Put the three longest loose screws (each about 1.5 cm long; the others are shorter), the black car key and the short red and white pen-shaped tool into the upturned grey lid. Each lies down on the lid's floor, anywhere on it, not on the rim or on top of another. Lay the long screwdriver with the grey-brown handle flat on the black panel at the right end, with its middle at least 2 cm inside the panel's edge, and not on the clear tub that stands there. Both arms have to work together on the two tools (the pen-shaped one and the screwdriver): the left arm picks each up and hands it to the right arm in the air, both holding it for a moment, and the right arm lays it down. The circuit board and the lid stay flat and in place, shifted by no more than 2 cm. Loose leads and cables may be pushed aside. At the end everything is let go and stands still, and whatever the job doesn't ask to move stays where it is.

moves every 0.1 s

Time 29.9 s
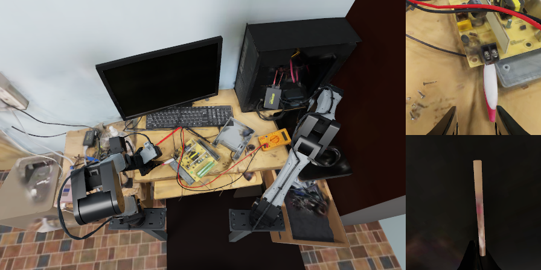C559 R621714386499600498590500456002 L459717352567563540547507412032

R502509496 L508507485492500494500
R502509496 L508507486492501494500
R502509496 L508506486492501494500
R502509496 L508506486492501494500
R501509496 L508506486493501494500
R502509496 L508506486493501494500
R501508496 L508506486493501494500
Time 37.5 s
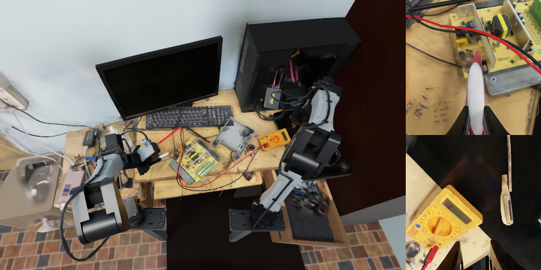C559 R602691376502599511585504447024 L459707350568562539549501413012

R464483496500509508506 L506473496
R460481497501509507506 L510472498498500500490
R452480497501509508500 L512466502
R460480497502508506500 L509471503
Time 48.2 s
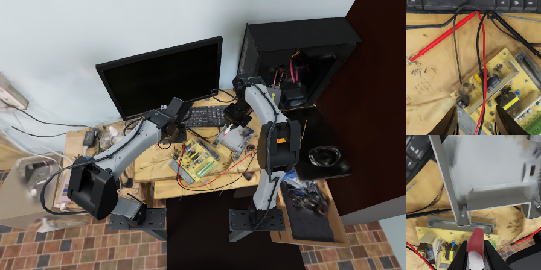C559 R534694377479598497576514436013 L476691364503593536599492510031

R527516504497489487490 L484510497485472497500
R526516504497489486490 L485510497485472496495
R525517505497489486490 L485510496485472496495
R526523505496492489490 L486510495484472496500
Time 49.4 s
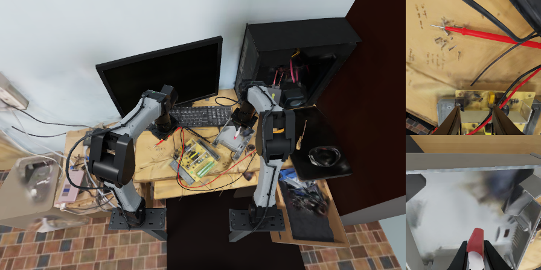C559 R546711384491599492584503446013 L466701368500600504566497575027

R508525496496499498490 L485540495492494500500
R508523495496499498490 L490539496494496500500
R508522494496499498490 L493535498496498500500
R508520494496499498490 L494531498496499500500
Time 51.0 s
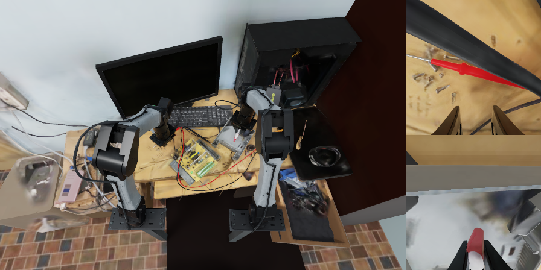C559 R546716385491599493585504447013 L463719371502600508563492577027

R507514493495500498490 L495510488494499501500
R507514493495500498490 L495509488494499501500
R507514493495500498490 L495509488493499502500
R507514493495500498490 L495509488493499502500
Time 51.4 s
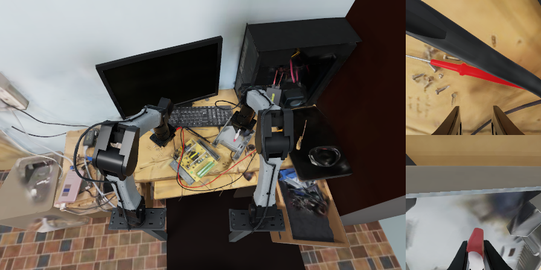C559 R547717384491599492584503446013 L463719371502600508563492577027

R507512493495499498490 L495508488493499501500
R505507494497499498490 L495508489494499501500
R503503497 L495508489494499501500
R502501497 L495508489494499501500
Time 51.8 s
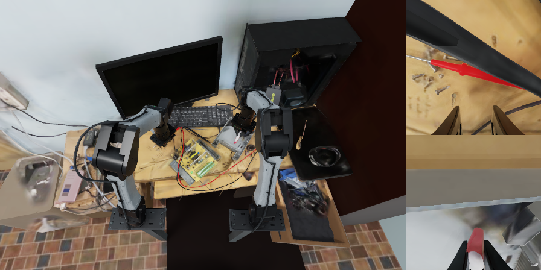C559 R548720383492599489584501446013 L463719371502600508563493577027

R502500498 L495508489494499501500
R502500498 L495508489494499501500
R502500498 L495507489494500502500
R502500498 L496506490495500501500
R502500498 L498503493496500501500
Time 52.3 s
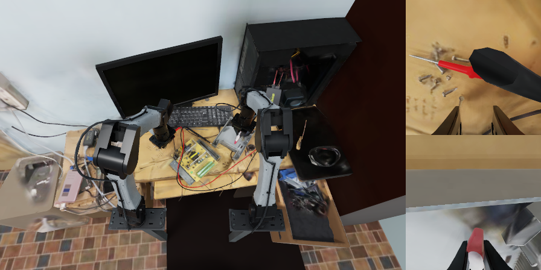C559 R548720383492599489585501447013 L462721370502600505563495578027

R502500498 L498502495
R501500498 L499501496
L499501496
L499500497
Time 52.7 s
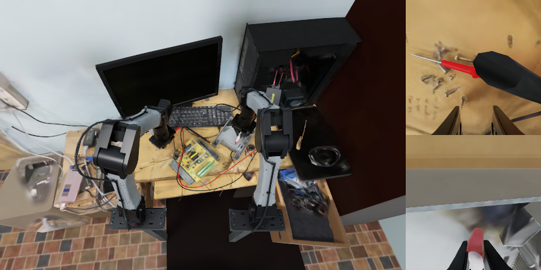C559 R548720383493599488585500447013 L462721369501600504563496578027

L499500497
L499500497
L499500497
L499500497
L499500498
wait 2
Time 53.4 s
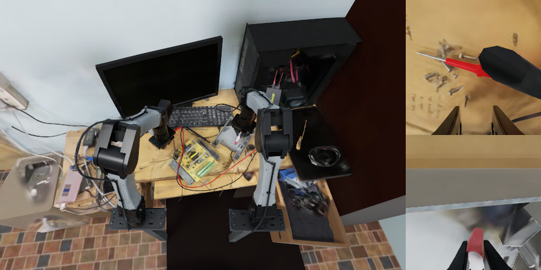C559 R548720383493599488585500447013 L462721369501600502563498578027

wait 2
L499501500
L498503499499500501500
L498505498
L498507497498500502500
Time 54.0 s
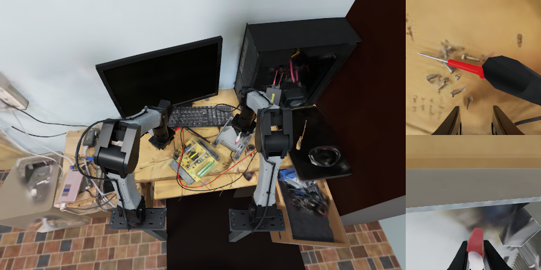C559 R548720383493599488585500447013 L462722368501600501563499578027

L499507497497501502500
L498508497497500502500
L498508497497500502500
L499506498
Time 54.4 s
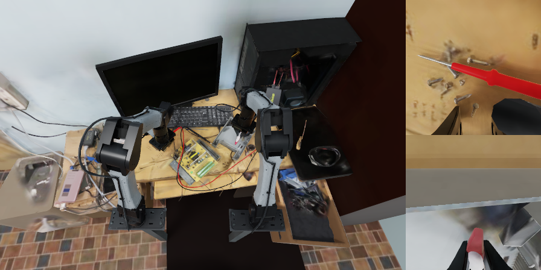C559 R548720383493599488585500447013 L461724367500600497563502578027

L499506498498501501500
L500500500500500500500
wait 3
R500499500500500500515 L500501500
R500499500500500500515 L500502500
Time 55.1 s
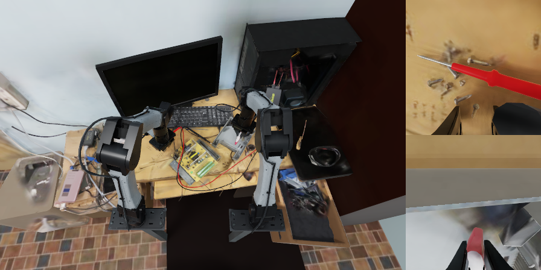C559 R548720382493599488585499447020 L461725367500600497563502578027

R500499500500500500512 L500502500500500500494
L500502500500500500494
L500502500500500500488
L500502499500500500488
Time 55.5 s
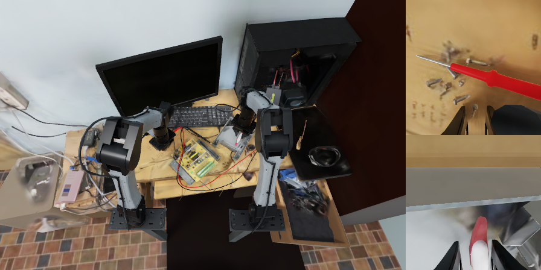C559 R548720382493599488585499447026 L461725367500600498563502578014

L500502499500500500490
L500502499500500500494
L500502499500500500495
L500502499
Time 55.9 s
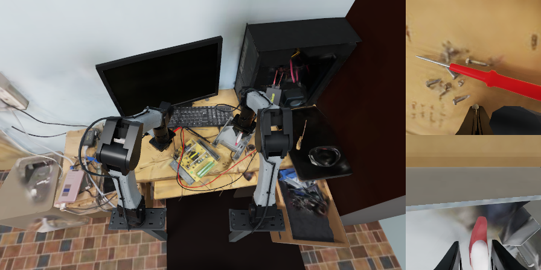C559 R548720382493599488585499447026 L461725367500600498563502578003

L500502499
L500502499
L499502499500500500504
R500488501 L500494499
R500476501 L500487499
R502461500504497499500 L501476498
R504451498507495498500 L502466497
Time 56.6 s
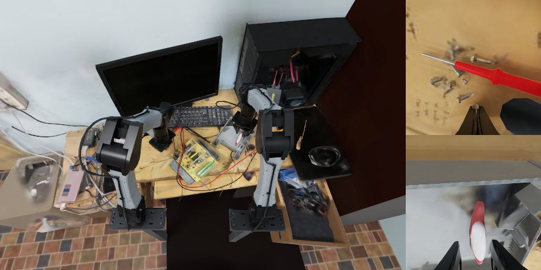C559 R548713382493599490585500448026 L461724366499600495563504578003

R507451492510490496500 L503459500
R509454490511487494500 L505456502
R508470491509489494500 L504465501
R506486492504491495500 L503476499
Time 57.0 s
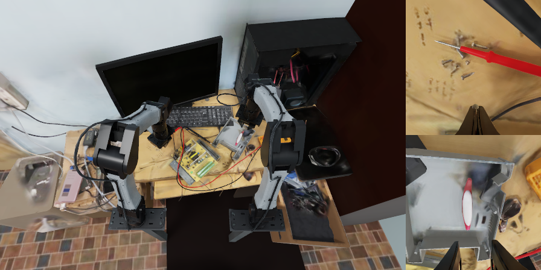C559 R551697380498600503590503456026 L461716366499600496563504578003

R504498494501493496500 L503483500
R502502496501494497500 L503484502
R502499497502495497500 L503484504
R500497500503496498500 L504484505503500499500
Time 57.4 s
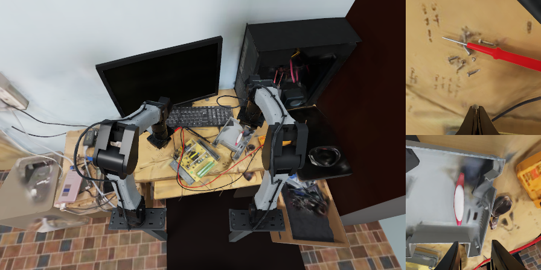C559 R552696378500600503592501460026 L461716365499600494563505578003

R499498502502497498500 L504484505503500499500
R499502502 L504484506504500499500
R498504502 L504485505504500499500
R499504503 L504486505504500499500
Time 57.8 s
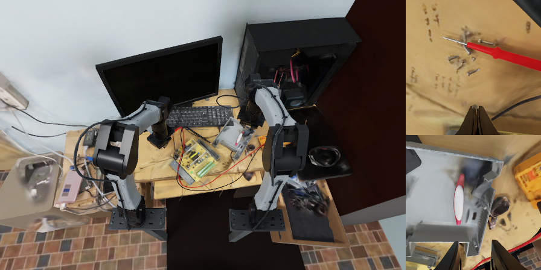C559 R552695378501600504592500461026 L461716365499600494563505578003

R498504503 L504486505503500499500
R498504503 L504486505503500499500
R498503503 L504486505504500499500
R498504503 L504486505504500499500
R498504503 L504486505504500499500
R498504503 L504486505504500499500
R498504503 L504486505504500499500
R498503503 L504486505504500499500
R499503502 L504486505503500499500
R499503502 L503489504
R500503502 L502494502
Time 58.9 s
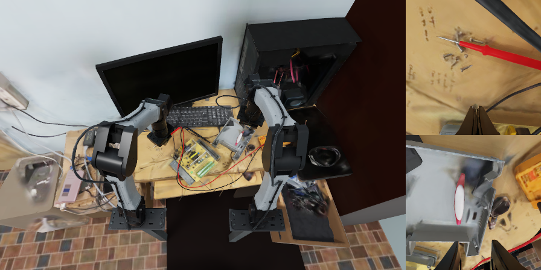C559 R552695378502600504592500462026 L462713367500600497563502578003

R500504502 L501498499
R500504502
R500503501
R500503501
R500503501
R500503501
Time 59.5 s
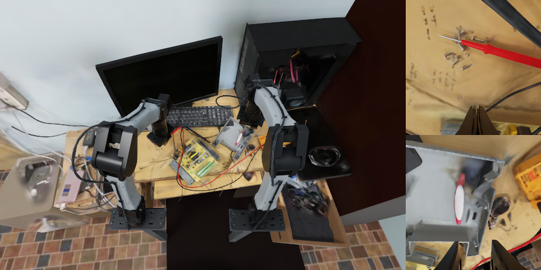C559 R552695378502600504592500462026 L462712367500600497563503578003

R500504501
R500503501
R500503501
R500503501
R501503501500497500500 L505491500502504501500
R503503500501494500500 L510481500503508501500
R506503499501490500500 L517470501505515501500
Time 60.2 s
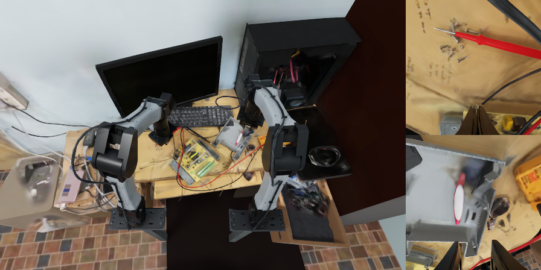C559 R552695378502600504593500464026 L464711366500600497565502576003

R509501499501488501500 L520464502506519502500
R508497501503489501500 L515471501504517503500
R511495501504487502505 L518478500504519504500
R511495499504484502505 L522483501504522505500
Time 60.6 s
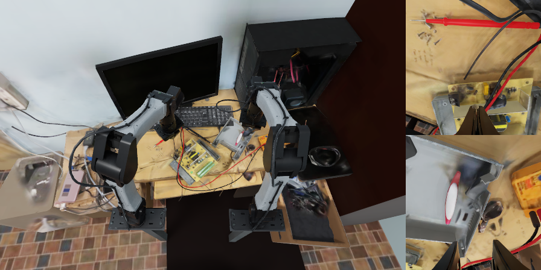C559 R555697377502600504597499477029 L473699368501600505578496562003

R513495498504481502506 L530487503506525505500
R513495498504480503500 L535490507508527504500
R512495498504479503500 L536498510509526505500
R511495499504478503500 L537504513509525505500
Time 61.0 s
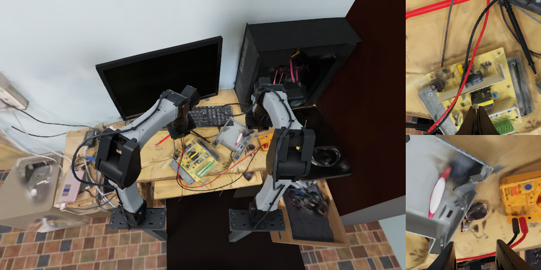C559 R560696375501600506600499495033 L485694367502599512592493539003

R506496500504483503500 L527508514507518504500
R506496500504483503505 L529511517507518504500
R507496499504483504505 L532511518508520504500
R506496500503486504500 L527509518508517504500
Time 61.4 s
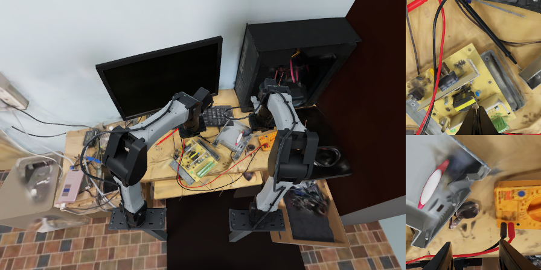C559 R563696374499600507599500512038 L495695368503598517598493521003

R507495500503485504500 L533509517509519503500
R507495499504483503500 L535509518509520503500
R505495499503486503500 L529509518508516503500
R506495498504485503505 L534510518509519503500
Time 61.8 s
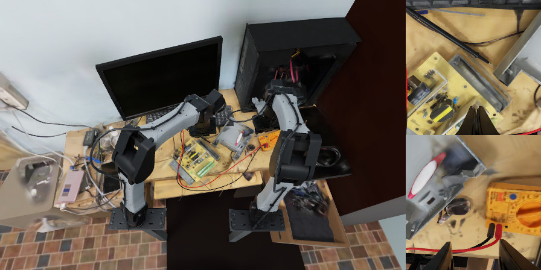C559 R566696374498600507597500526039 L505695370507597522600493502003

R506496498504483504505 L536511518510520504500
R505496498503486504500 L530509518509517503500
R506496499503485504500 L535510518509519503500
R506496499503483504500 L537510519510520503500
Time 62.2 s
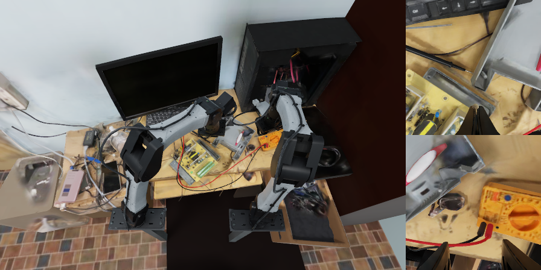C559 R569696373496600508592501539043 L515696372510596527599494484003

R505496499503486504500 L531509518509517503500
R506495497503484504505 L534512517509519503500
R506495497503482504505 L535514518510522503500
R507495496503481505505 L540521522510521502500
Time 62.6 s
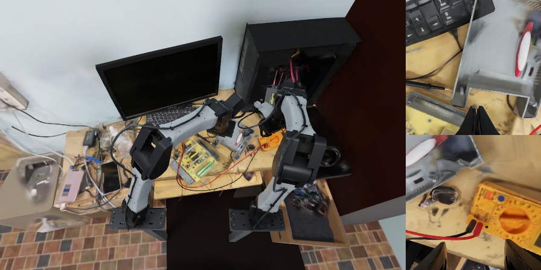C559 R572695372494599509585501553048 L525697374515594531594497465003

R508494496503481504500 L542528523509518502500
R505494497503484504500 L534527521508513502500
R502494497503486504500 L527531521506508501500
R501494498503488505500 L520531521505505500500
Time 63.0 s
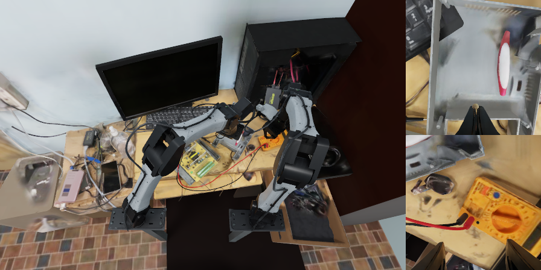C559 R575695371492599509576500565049 L535705377517593532589499454003

R500494499502490505500 L518531522505503500500
R500494499502492505500 L515530520504502500500
R499494500502493504500 L513526517504501500500
R499494500502495504500 L510522515504501499500
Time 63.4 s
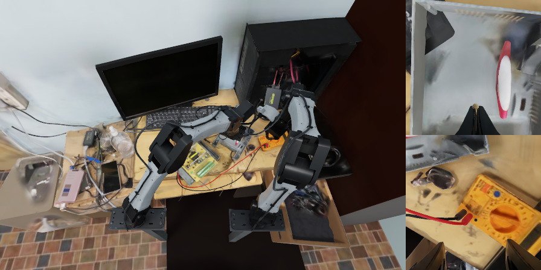C559 R576695370491599508570500571049 L538711380518593532588500453003

R499494501502496504500 L508520514504501499500
R499494501502497504500 L507520512504501500500
R499494501502497504500 L505523510503501501500
R498495501502497504500 L504525509
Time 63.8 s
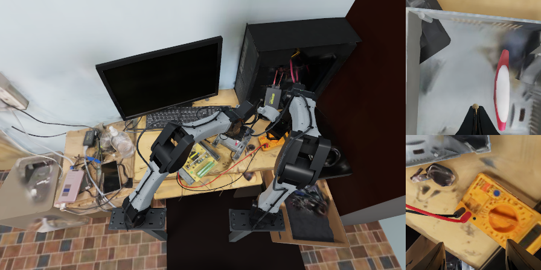C559 R577695370491599508567500574049 L539713381519592534588499453003

R498495501502498504500 L503525509
R498494501502498505500 L503524508
R498494501501499505500 L502521507
R498495501501500505500 L501519507
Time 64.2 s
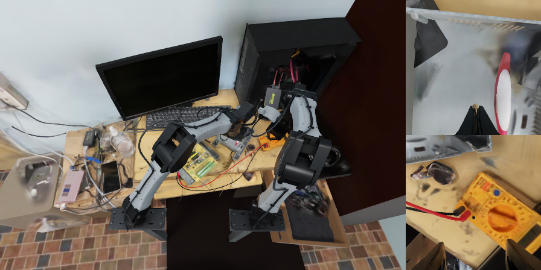C559 R578695370490599509565500576049 L540715382519592534588499453003

R497495502501500504500 L501518506
R496496501501501504500 L500518506
R497496501501501504500 L500519505
R497497501501501504500 L500519505
R497496501501501504500 L500519505
R497496501501501504500 L500519505
R497496501501501504500 L499519505
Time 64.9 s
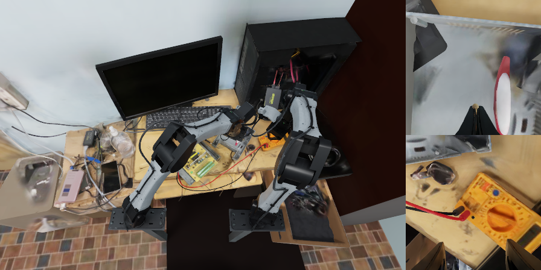C559 R578695370490599509565500576049 L541716383519592535588499453003

R497496501501501504500 L499517504
R497496501501501504500 L499513503
R497497501501501504500 L499512503
R498498501 L499512503
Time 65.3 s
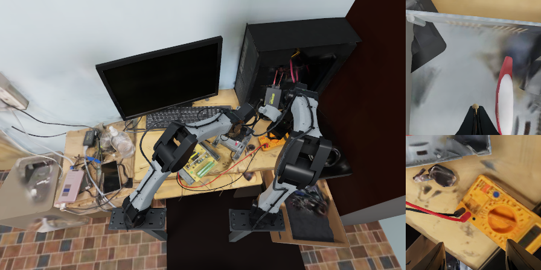C559 R577694370488599510566501576049 L541717383519592535588500453003

R498499501 L499512503
L498512503
L499512503
L499512502
L499512503
L499512503
L499512503
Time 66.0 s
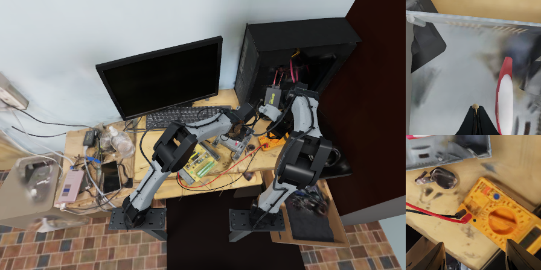C559 R577694370486599510566501575049 L541717383519592535588500453003

L499512503
L499512503
L498511502
L498507501
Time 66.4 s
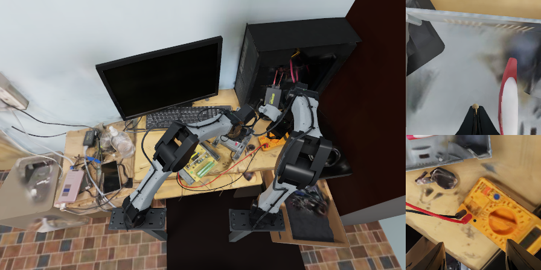C559 R577694370486599510566501575049 L541719383518592535588501452003

L499503501
hold
hold
hold
hold
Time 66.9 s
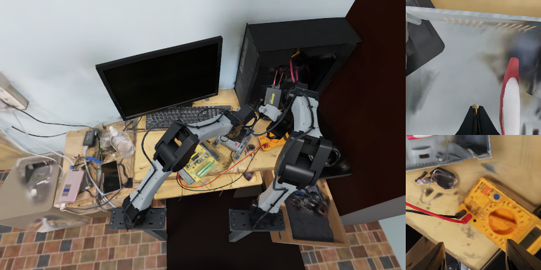C559 R577694370486599510566501575049 L541719383518592535588501452003

L499500500500500500514
L499501500500500500512
L499501500500500500508
hold
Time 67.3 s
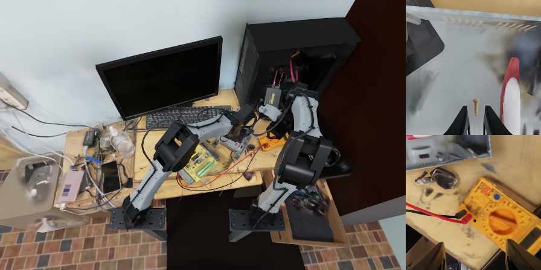C559 R577694371486599510566502575049 L541720383518592535588501452015

hold
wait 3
L497487497501500499500
L494474494502500499500
L491460490503500498500
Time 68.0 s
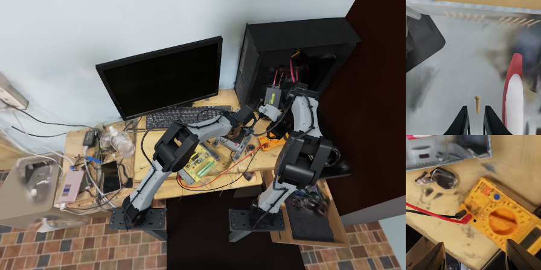C559 R577694370486599510566502575049 L540720383518592535588501452015

L488446488504500497500
L488435488506500496500
L492444492506500496500
R496500499500498499500 L483455490502499498500
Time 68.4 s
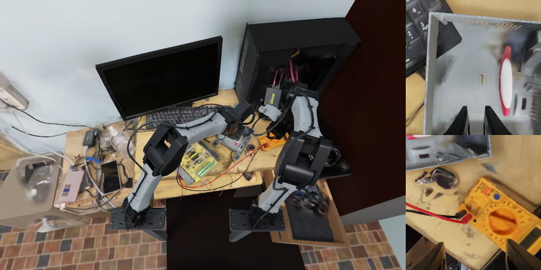C559 R577694370486599510566502575049 L536706380520590539588501452015

R493501499499497499500 L471467487498499500500
R490502498499496498500 L461471484496499502500
R491502498499497498500 L469472488497499501500
R489503497499496498500 L467474492496499500500
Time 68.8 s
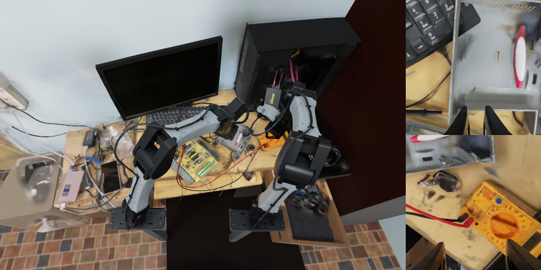C559 R575694371486599510564502577049 L528702377517591537588503453015

R488504495498496497500 L463481491494499500500
R486505494498495497500 L454487487491498501500
R489505494498496497500 L463487489493499500500
R488506494499496497500 L465485489494499500500
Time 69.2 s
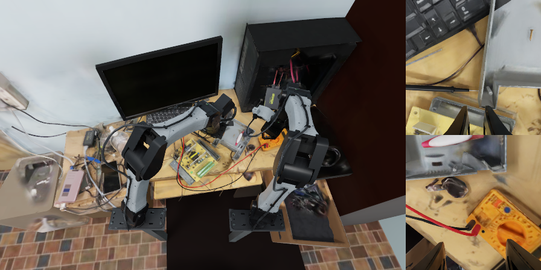C559 R571695371486599507560503580049 L515701376512594531590503456015

R485506494499495496500 L464486487493500500500
R481507493499493495500 L457487486492499501500
R485504495500494495500 L464486489493499500500
R490505496501496496500 L465486488493500500500
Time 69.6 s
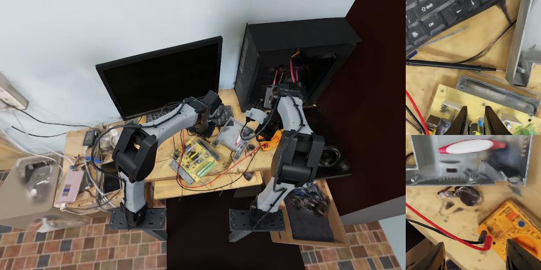C559 R565698369487599503555505584049 L503700375509596525591503458015

R493506497502497496500 L464488486493500500500
R492508497502496496500 L457490484491500501500
R493505498502497496500 L465488486493500500500
R495509499502498496500 L465488486493500500500
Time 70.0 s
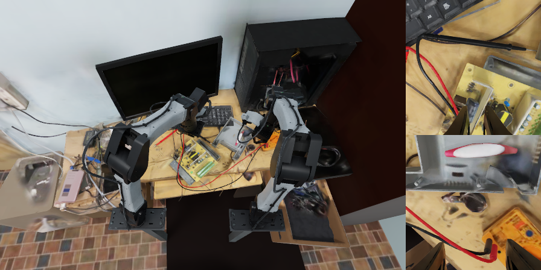C559 R563701369488599502552505585049 L491700374505598518592502460015

R496513499503499497500 L464489484492500500500
R496519498502500497500 L457489483491500501500
R497515499503500497500 L466489485493500500500
R498512502503500497500 L466490484492500501505
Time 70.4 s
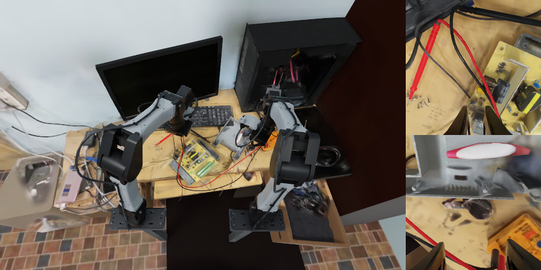C559 R562706368488599501552505585049 L479700372502599511592502462015

R499512503503500497500 L465492483491500501505
R499514502503499497500 L458494483490499501500
R499513500502499498500 L466494484492499501500
R499513499 L472503485493501500500
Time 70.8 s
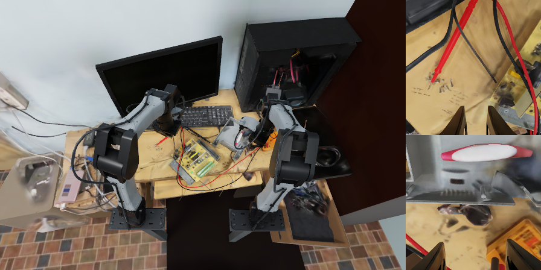C559 R561709368489599503552503585049 L467701371499600504593503464019

R499513500 L475512487495502499500
R499515499 L472520489496501499500
R499513499 L480511494
R499513499 L490512501
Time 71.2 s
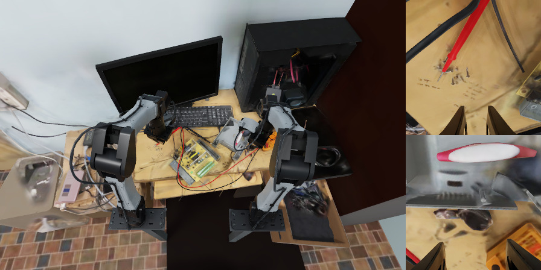C559 R561711369489599504552502585049 L458709368497600497593502464019

R499512499 L498514504502502498500
R499513498 L499519503
R498512498 L498520502
R498511498 L498516502
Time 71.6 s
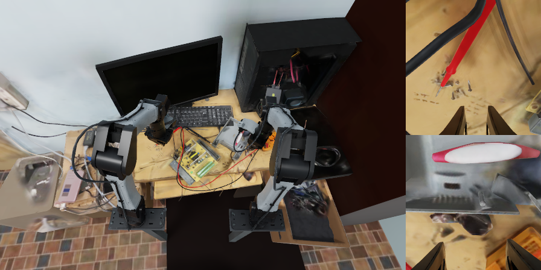C559 R562713369489599505552502585049 L458715369497600499592502462019

R498510498 L498512503501499498500
R498510497 L499509503502499498500
R498511497 L500508502502499498500
R498511496 L500508501502499498500
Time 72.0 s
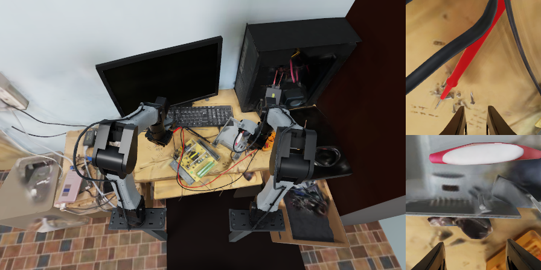C559 R561715369489599505552502585049 L458718370498600501592502462019

R498510497 L500508502502499498500
R498510497 L500508501502499498500
R498509497 L500507501
R498508496 L500504501
